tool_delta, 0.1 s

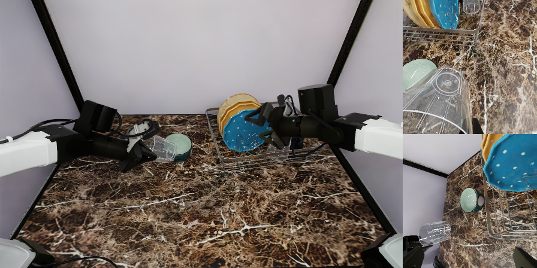R 165 422 524, -67 47 57, 61 79 7, 92. L -141 472 450, 71 62 34, 36 9 -93, 5. Camera 667, 0 65 76, 100 0 0

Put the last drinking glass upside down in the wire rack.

R478464513528495519501 L560501509500537501495
